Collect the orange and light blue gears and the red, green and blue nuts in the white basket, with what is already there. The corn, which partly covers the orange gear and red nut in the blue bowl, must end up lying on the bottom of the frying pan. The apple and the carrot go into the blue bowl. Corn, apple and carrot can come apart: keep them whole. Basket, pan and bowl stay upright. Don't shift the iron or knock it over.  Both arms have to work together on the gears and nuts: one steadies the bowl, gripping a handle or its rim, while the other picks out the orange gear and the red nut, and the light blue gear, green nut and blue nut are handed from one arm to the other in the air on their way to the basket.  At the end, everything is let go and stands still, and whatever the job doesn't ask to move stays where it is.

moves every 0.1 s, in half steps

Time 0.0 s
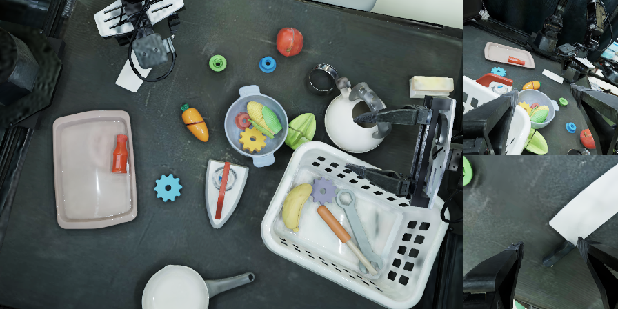C581 R471680337510599497406508467061 L547632273402510514509459591060

R502488500495498497495 L495506503494502493495
R503478497489496496495 L489514505489502488495
R506466499487490495494 L483514508484504485495
R513460503486490493500 L482508510485506487500
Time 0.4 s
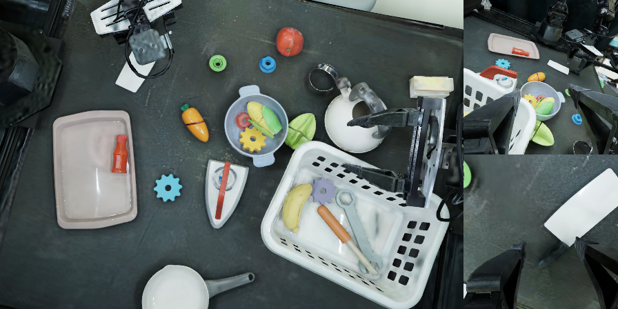C581 R470678335509599491406506466054 L546636274403519514506464593054

R527466500486492493500 L480506513484506485500
R536474496484494493500 L480506513482508485500
R539482493483498496500 L478508513484508483500
R534488497485498499500 L481506508487506487500
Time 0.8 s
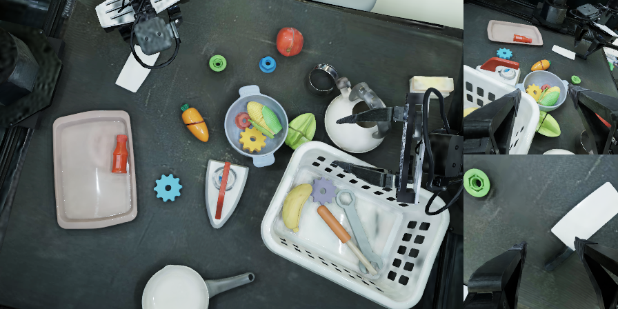C581 R474675333511598482407504464053 L544640275406532515506472596053

R536490496484498500500 L482506510485508487500
R538492494481498498500 L480504513482510485500
R541492493481498498500 L476508513482510484500
R532492497485496497500 L482502512487508487500
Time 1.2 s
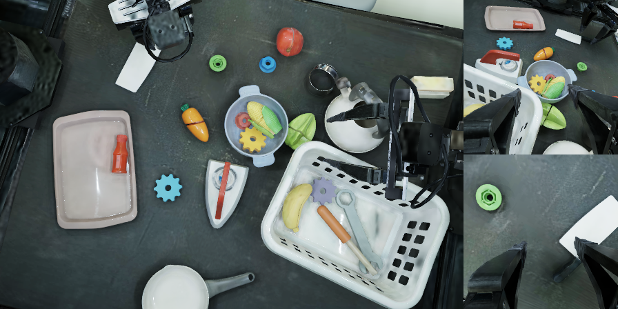C581 R478675331509595472406498465053 L542643277411543516508480598053

R534490497485498497500 L482502510487510487500
R536490496483498498500 L480504513484512485500
R541490493479500497500 L476508513484512483500
R533490499485498497500 L480498511492510490500
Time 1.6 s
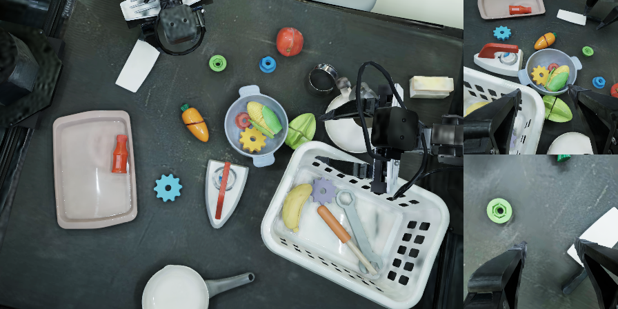C581 R483675329508592462406494466053 L539647278418554516512490599053

R533488499485498495500 L480498511493510487500
R536490496482500494500 L480502511492510483500
R539490493480500494500 L476504512490510482500
R541490493478500495500 L475508508490512482500
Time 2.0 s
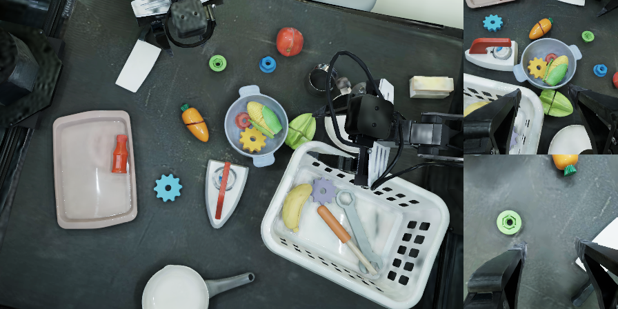C581 R487676327508588453406492468053 L538650280425564518518493598053

R541488491478500493500 L474508510487514480500
R540486495478500493500 L475506508488512482500
R539488493478500493500 L475506508488514482500
R542486495477500491500 L474506510487518480500
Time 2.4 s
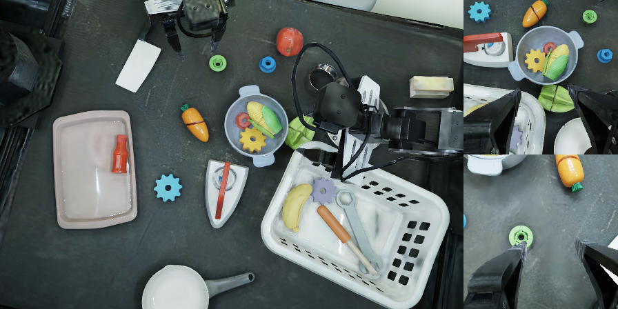C581 R493676324509580440405489471053 L534654283438577518528499596053

R540486495480500492500 L474504510490516482500
R540486495479500490500 L473504508492516481500
R539486493477500489500 L473506508492518481500
R538486496479500490500 L475506508494516481500
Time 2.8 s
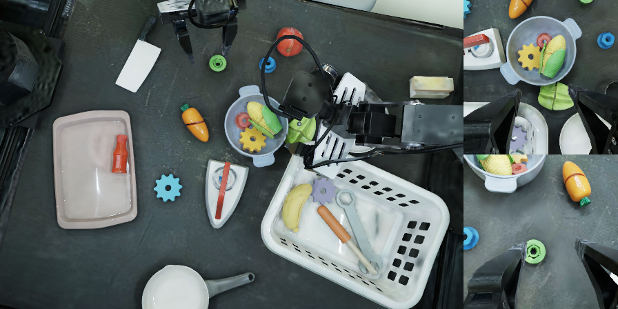C581 R498676322510571430404489474053 L531659285453586520539501592053

R538482496479500488500 L475506508496516480500
R540482495479500486500 L473504508496518482500
R538484496479500488500 L473502506497516484500
R536482498481500488500 L475502506498516484500
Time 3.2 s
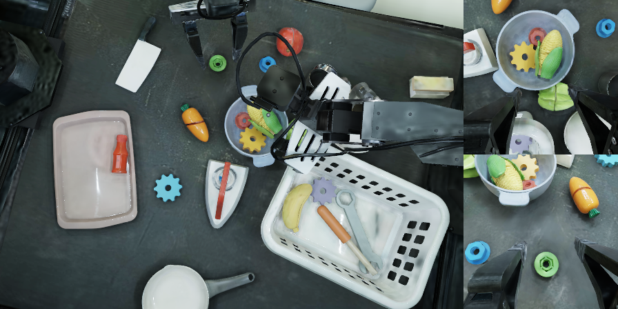C581 R503676319512561422403490478053 L529663287467592521550498587053

R533484499483500487500 L475500508499516486500
R531484499483500489500 L475498506499516488500
R529484502485500489500 L477494505500512490500
R527482502487500489500 L479494505500512492500
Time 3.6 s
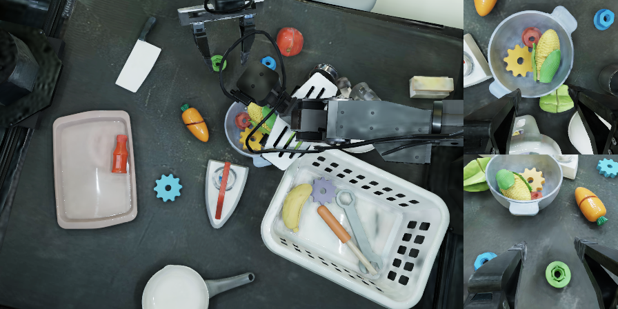C581 R507676317513553416402492480053 L526666288480595522558493581053

R525480503489500488500 L480494504503512493500
R526482505490498490500 L478492503503510495500
R524482505490498490500 L480490502503508495500
R523482503492500490500 L480488502502508498500
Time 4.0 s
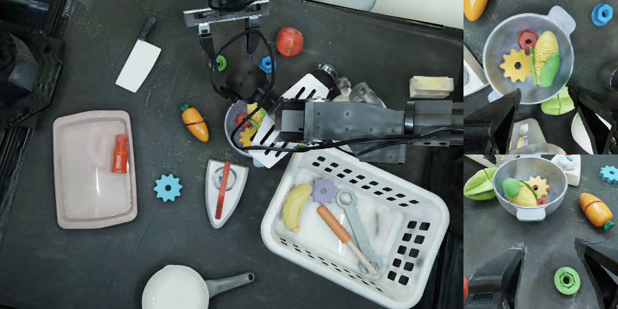C581 R509676316514548413402494481053 L525668289488596524563489577053

R522482505492498490500 L482488504502508498500
R517480504494498491500 L484488502502506500500
R518482506494498493500 L484486502502504500500
R518482506494500491500 L484486502504506499500
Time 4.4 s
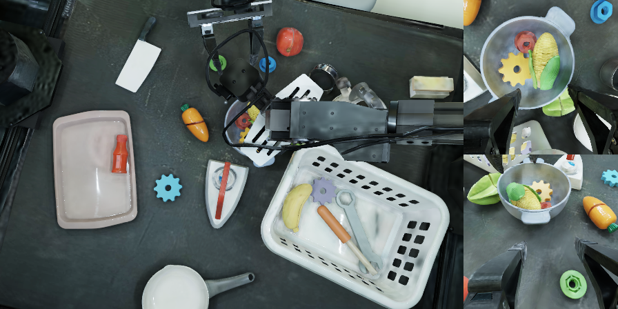C581 R511676316514544411402495482053 L524670290493597524566487574053

R517482504492500492500 L482486502503506497500
R517482504492500490500 L482486502504506499500
R519480504493500489500 L484486503504506499500
R520480506494498491500 L484486502504506499500
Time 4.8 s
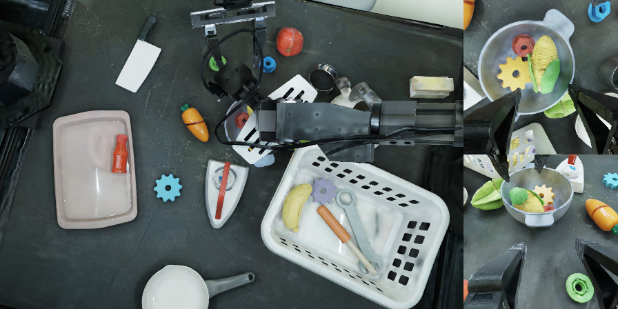C581 R512675315515540410402497483053 L523671291498597525569483570053

R519480504494498491500 L482486502504508499500
R519482502492498492500 L482486500502508500500
R517480502494500491500 L484486502502506500500
R513482503496500493500 L486482501
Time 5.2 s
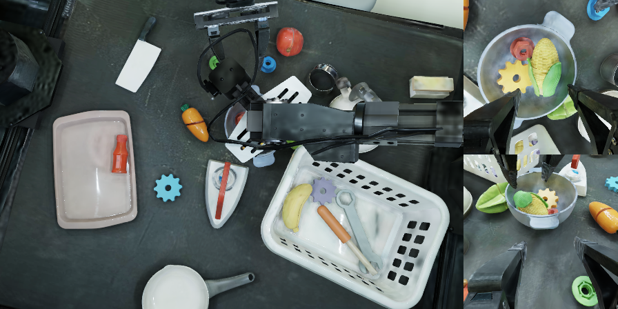C581 R514675315515537408402498483053 L522673291503597525572480567053

R512482506498500492500 L488478501
R509482504499500494500 L488478501503500505500
R509480504499498494500 L487478499503500505500
R510480506499498494500 L491482498
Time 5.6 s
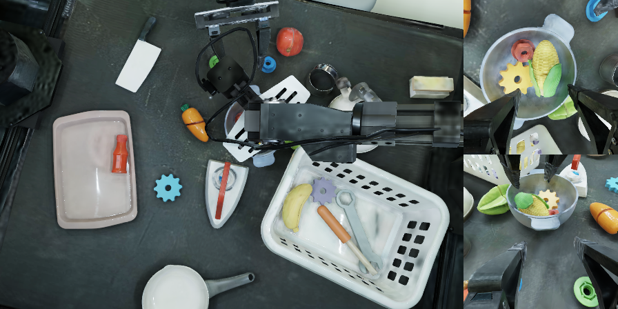C581 R514675315516536408401499483053 L521672291503596526572480566053

R508484507 L494486499
R505486505 L496488501
R503490503 L496488501
R503492503 L498492498
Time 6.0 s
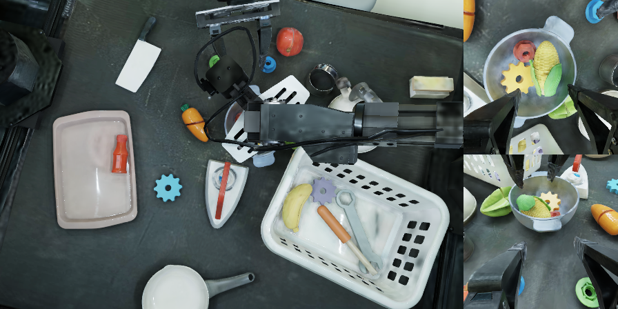C581 R515674315516535408402499483053 L521671291502596527572480566053

R503492503 L498496500
R502494502
R500496500
hold
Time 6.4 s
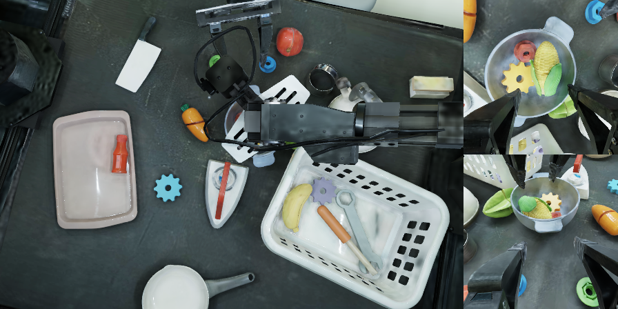C581 R515673315517535408402501482053 L521670291502596527572480566053

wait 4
R500502492
R500504484500496500500
R500506480
R498508474500496502500
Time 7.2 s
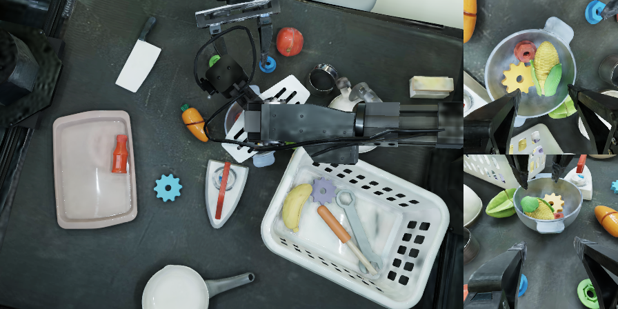C581 R516673315520535408402502479053 L521670291501596527572480567053

R498508472
R499508469
R500508471
R498508474
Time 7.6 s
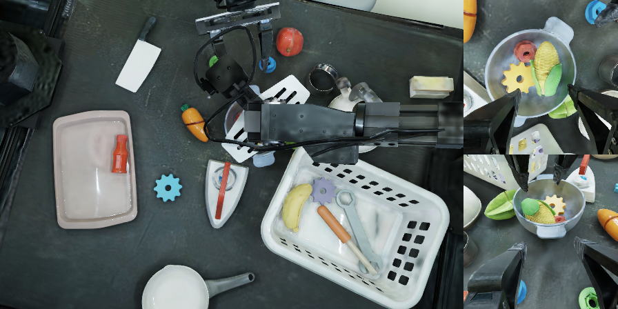C581 R516674312521535409402501478053 L521670291501596527572480567053

R499510476
R499510478
R497510476
R497510476
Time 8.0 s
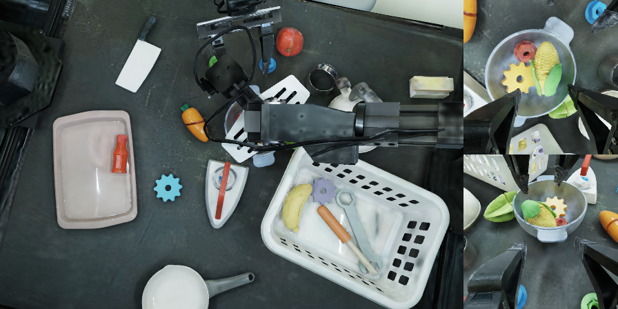C581 R517674311521535409402502478053 L521670291501596527572480566053

R499510476
R497512476
R497510476
R497514476
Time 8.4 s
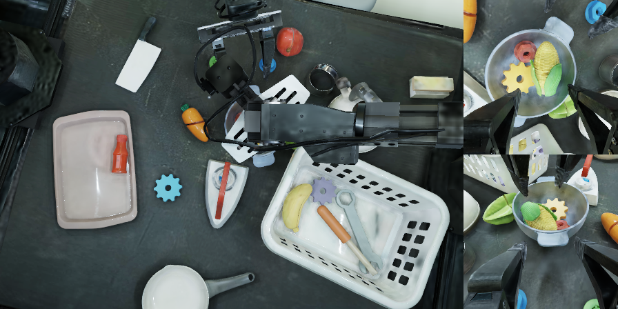C581 R517675309521535409402502478053 L521670291501596527572480566053

R497514476
R497514476
R496512480
R496512482
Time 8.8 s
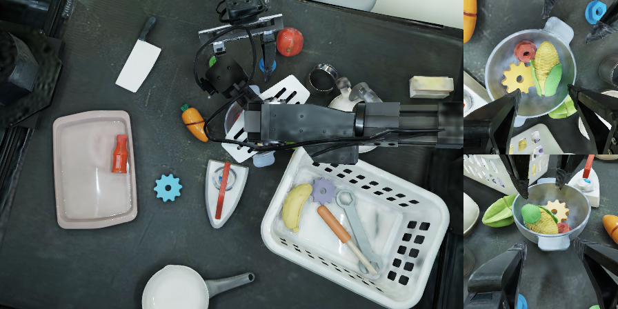C581 R518675308521535409402502478053 L521670291501596527572480566053

R493512485
R495512485
R494512483
R495512485
R495512489
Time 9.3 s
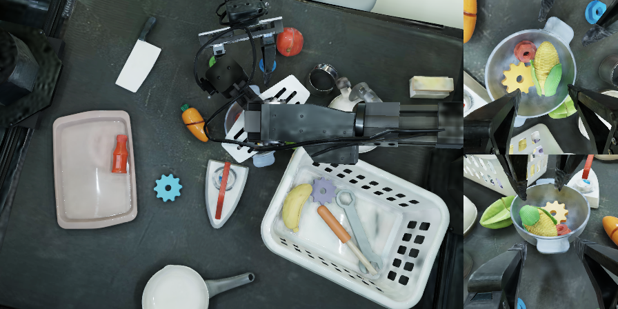C581 R517675306520536409402502479053 L521670291501596527572480566053

R494510493
R498508498
R498508498
R498504500
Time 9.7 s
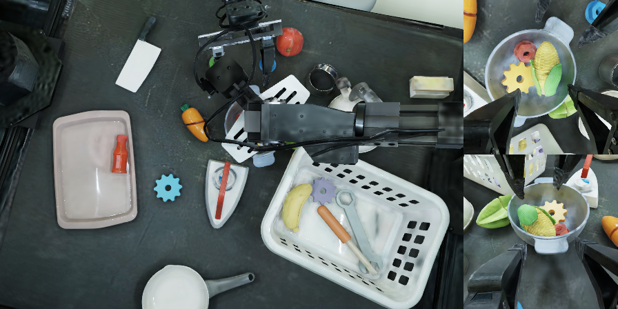C581 R517676306520535409402501479053 L521670291501596527572480566053

hold
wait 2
R500500500500498500495 L501508504500502500500
R500500500500498500495 L500516508500506500500
R500500500500500498490 L501522512500508500500
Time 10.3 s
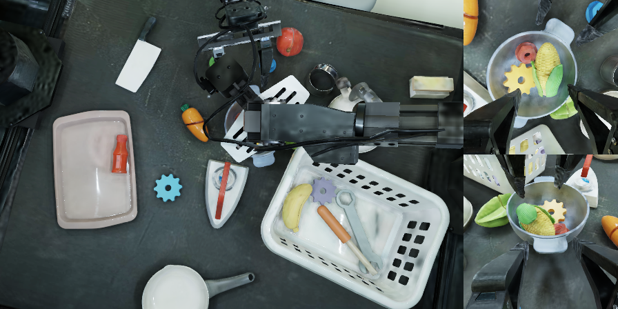C581 R517677306520535409402501479047 L520670291500596527573481565053

R502496502500500498490 L501528514500508498500
R502496502500500500490 L503532514499508496500
R502498502500500500490 L505530511499506496500
R500498500500500500490 L504526509
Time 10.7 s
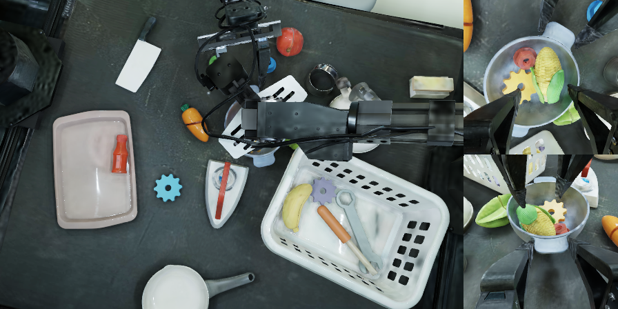C581 R517676306520535409402501479039 L520673293501596527575482563053

R502498502500500500495 L506526509
R500498500500500500495 L508526508
R500498500500500500495 L508528508
R502498502500500500505 L512530508
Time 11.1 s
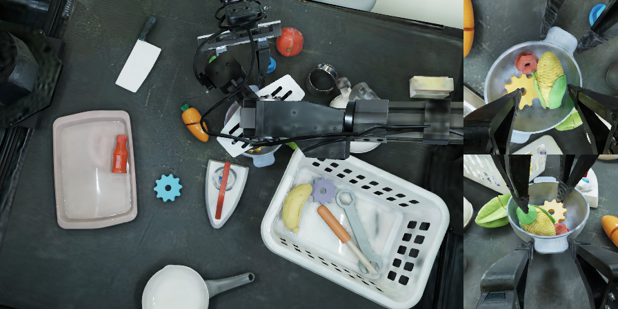C581 R517676306520535409402501479039 L519674294500596527576482563053

L512528506
L513528505
L514528507
L514528507
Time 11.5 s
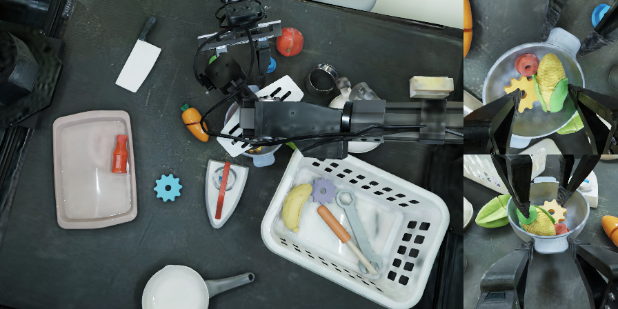C581 R517676306520535409402501479039 L519676294500596527576482563053

L514530507
L514528507
L513530505499502494500
L513532505499502494500
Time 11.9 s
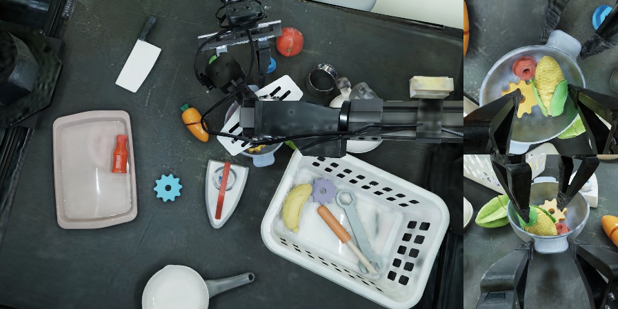C581 R517676306520535409402501479039 L519678295500596527576482563053

L515530505499502494500
L515524503499502494500
L515520501499500494500
L515522501499500494500
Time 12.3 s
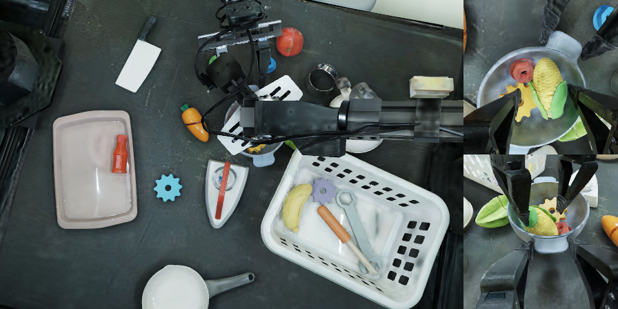C581 R517676306520535409402501479039 L519679295500596527576482563053

L515522501499502494500
L515520501499502494500
L508514500
L506508501
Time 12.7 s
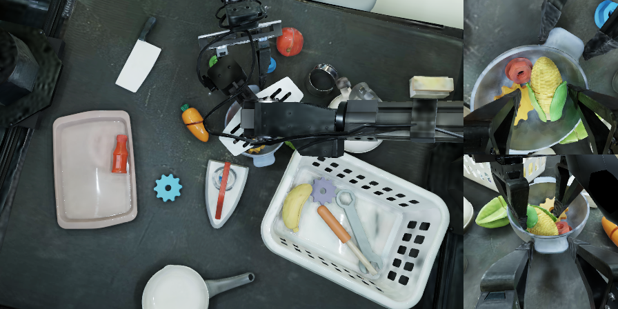C581 R517676306520535409402501479039 L520681295502596527576481563053

L504504501
hold
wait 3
L500498500500500500495
L500498500500500500495
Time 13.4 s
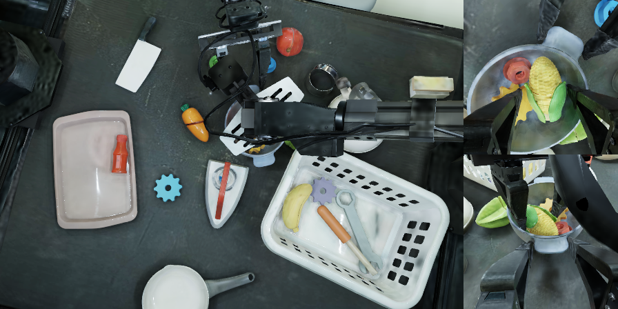C581 R517676306520535409402501479039 L520681295503596527576481562050

L500500502500500500494
L498500500500500500494
L498498498500500500494
L500500498500498500494
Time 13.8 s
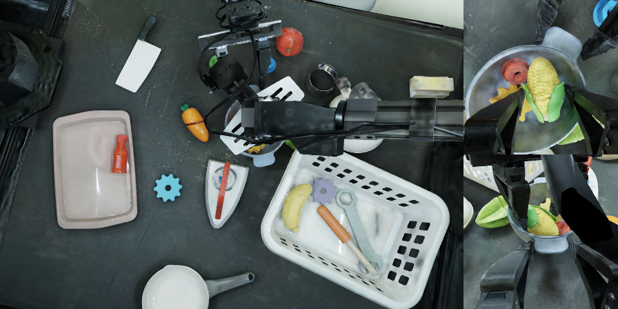C581 R517676306520535409402501479039 L521681295503596527576481562045

L498500498500498500495
L498500498500498500495
L495452487500500500507
L492406473
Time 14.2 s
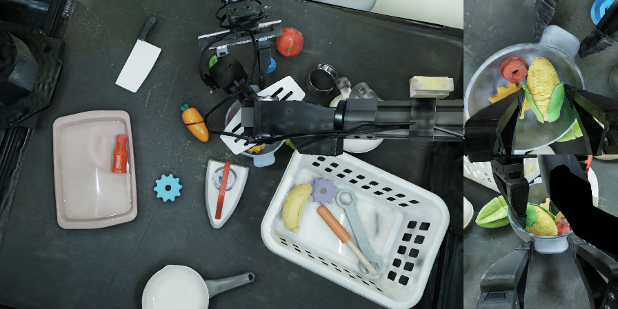C581 R517676306520535409402501479039 L522679295505596526576479561045

L478382446498500509500
L462376422496502517500
L450388405494502520500
L444398396492502520500
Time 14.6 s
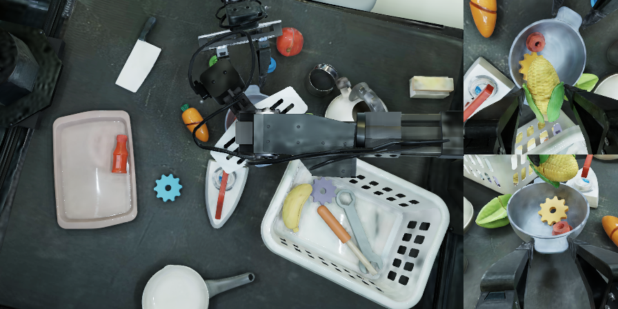C581 R517676306520535409402501479039 L516662282500597523579485560045

L443404392492502518500
L443406392490502519500
L463436428493502514500
L482468465495500507500
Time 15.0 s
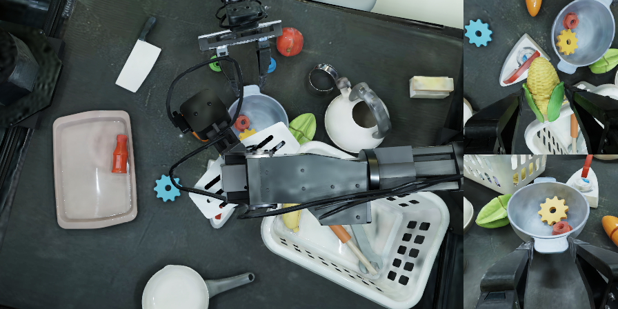C581 R517676306520535409402501479039 L509649267492598519580495560045

L492488492
L494492499
L496494499
L494492501
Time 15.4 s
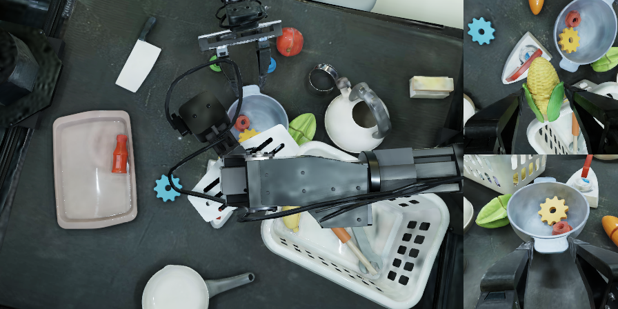C581 R517676306520535409402501479039 L508648266492598518580496560045

L494492501
L498496500
hold
hold
L483510481499502504500
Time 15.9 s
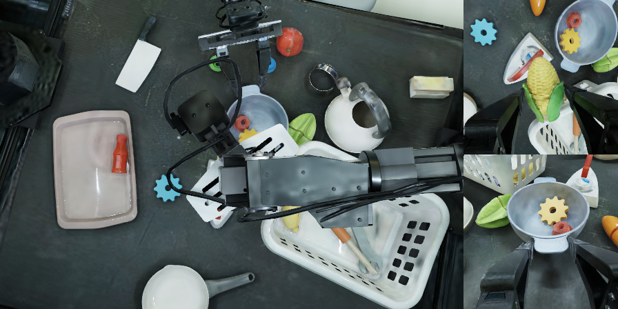C581 R517676306520535409402501479039 L508648266491598518580497559045

L438534426490504512500
L390568348478506521500
L367596273467506526500
L414568327475502518500
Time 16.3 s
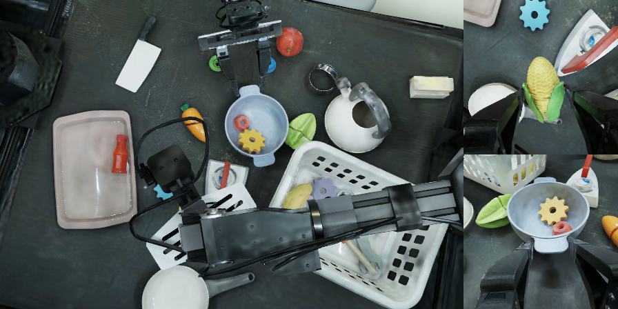C581 R517676306520535409402501479039 L490660242481598506584513553045

L431568319473502516500
L436570324471508515500
L452566351474506512500
L480530402485500507500
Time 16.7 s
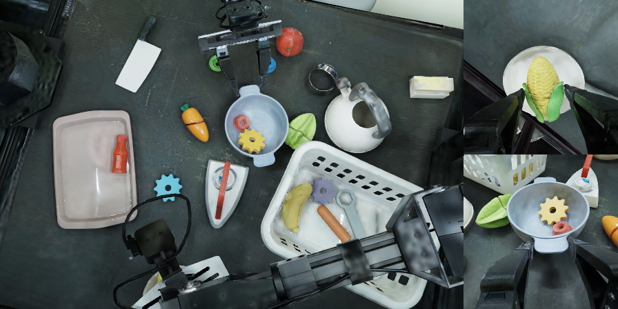C581 R517676306520535409402501479039 L481672215474596492584526547045

L492502457495498505500
L494492491
L494490499
L496492501
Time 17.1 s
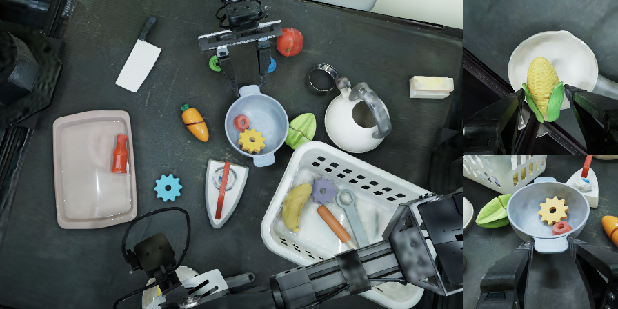C581 R517676306520535409402501479039 L480673212473596491584528547045

L498492500
L498492500
L500494500
L500494500
L500494500
L500494500
L500496500
L500494500
L502496500
L500494500
L500494500
hold
L502496498
L500496500
